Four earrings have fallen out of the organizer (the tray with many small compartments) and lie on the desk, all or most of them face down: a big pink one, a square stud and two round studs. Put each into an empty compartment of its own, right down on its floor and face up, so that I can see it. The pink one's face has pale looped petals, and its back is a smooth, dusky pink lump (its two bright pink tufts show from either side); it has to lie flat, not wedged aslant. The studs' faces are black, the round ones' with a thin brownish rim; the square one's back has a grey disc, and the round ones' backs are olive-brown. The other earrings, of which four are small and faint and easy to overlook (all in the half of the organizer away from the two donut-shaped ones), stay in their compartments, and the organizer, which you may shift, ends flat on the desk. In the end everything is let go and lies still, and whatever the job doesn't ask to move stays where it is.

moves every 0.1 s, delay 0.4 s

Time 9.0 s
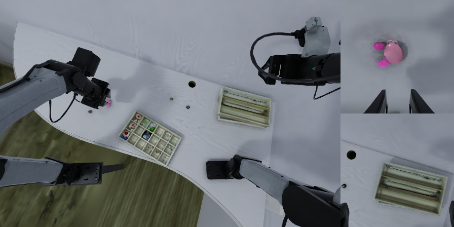C573 R582592311499588548600500502098 L445653310515598511534484593023

R501502499 L498497500
R500502499 L499497500501499500507
hold
hold
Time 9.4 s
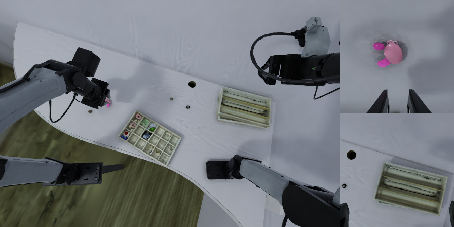C573 R582592311499588548600500502098 L445653310516598511534484593020

L499501499499500500507
hold
hold
L500501500500500500507
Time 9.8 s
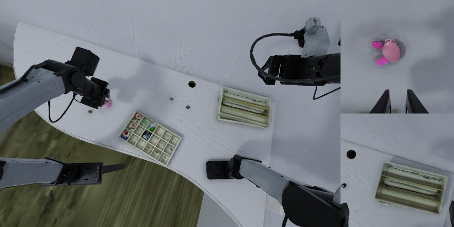C573 R582592311499588548600500502098 L445652310516598512534483593017

hold
hold
L500500500500500500507
hold
